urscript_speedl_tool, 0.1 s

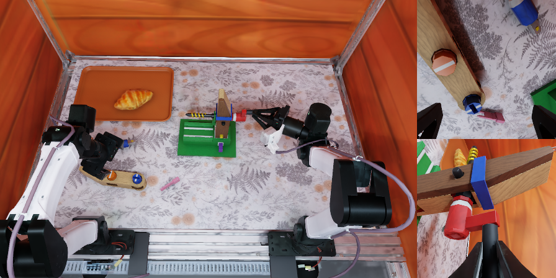R 170 763 502, -87 12 47, -1 -97 23, 14. L -266 823 370, 22 95 23, 44 -31 84, 75. Camera 957, 2 88 48, 100 -3 0

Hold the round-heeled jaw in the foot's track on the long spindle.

speedl(in_tool([0.000, 0.000, 0.000, 0.00, 0.00, 0.00]), a=5) # right
rq_move(255) # right
speedl(in_tool([-0.004, -0.024, 0.024, 0.35, -0.20, -0.57]), a=5) # left
rq_move(42) # left
